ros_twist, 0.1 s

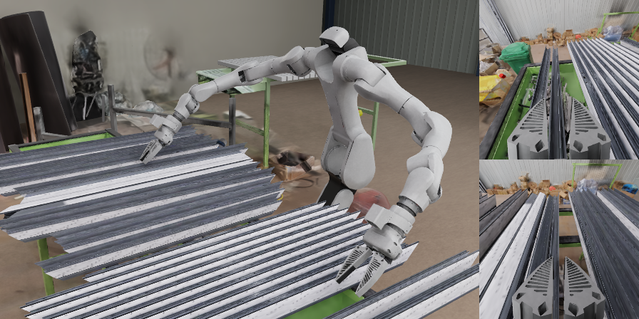R 697 -455 182, 69 14 -71, 20 -98 0, 26. L 385 785 226, 74 18 -65, 18 -98 -6, 63. Camera 1019 1682 955, -33 -88 -34, -94 35 0

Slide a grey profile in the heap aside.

right_twist: {linear: {x: 0.003, y: 0.001, z: -0.013}, angular: {x: 0.00, y: 0.00, z: 0.00}}
right_gripper: {position: 0.026}
left_twist: {linear: {x: 0.000, y: 0.000, z: 0.000}, angular: {x: 0.00, y: 0.00, z: 0.00}}
left_gripper: {position: 0.063}
